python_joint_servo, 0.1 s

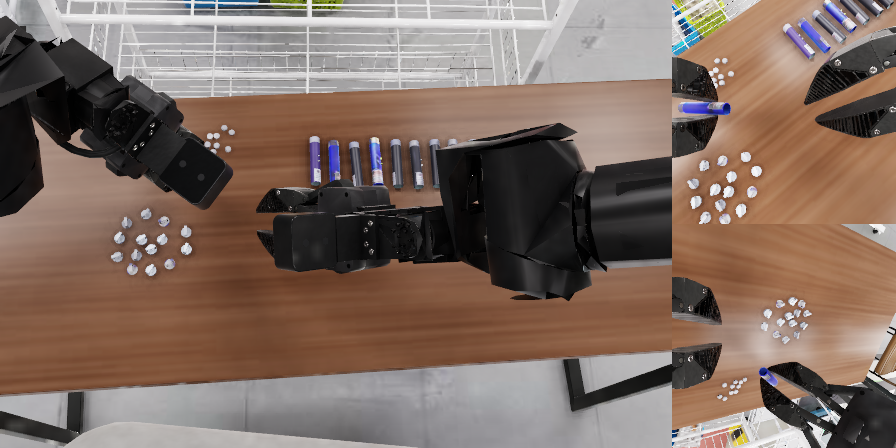R joints -91 -38 130 -112 -50 13 -5, 431 13 116, 32 63 -71, 91 0 41, 19. L joints -73 41 -95 -94 -7 13 -60, 502 102 110, 13 -22 -97, -74 62 -24, 13. Camera 145 -10 901, 34 -6 -94, -6 -100 5
right.servo_j([-1.593, -0.656, 2.264, -1.948, -0.865, 0.223, -0.093])
right.gripper.move(0.019)
left.servo_j([-1.275, 0.722, -1.667, -1.647, -0.129, 0.226, -1.045])
left.gripper.move(0.013)

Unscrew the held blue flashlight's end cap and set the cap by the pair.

right.servo_j([-1.609, -0.779, 2.302, -1.998, -0.841, 0.165, -0.075])
right.gripper.move(0.020)
left.servo_j([-1.293, 0.625, -1.706, -1.607, -0.204, 0.187, -1.043])
left.gripper.move(0.000)
